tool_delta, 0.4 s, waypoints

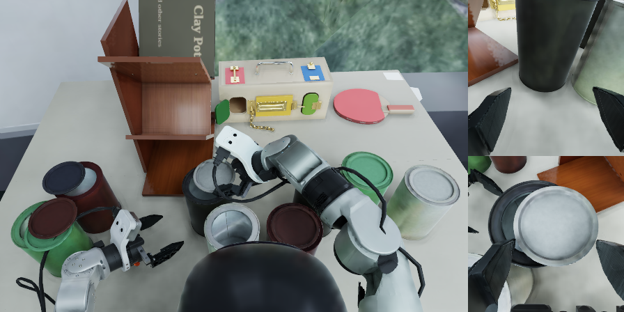R -32 525 394, -65 70 29, 42 2 91, 79. L -153 600 318, 77 26 59, 63 -11 -77, 81. Camera 674, -2 76 65, 100 3 0

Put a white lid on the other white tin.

R509500492500500500495 L500500500
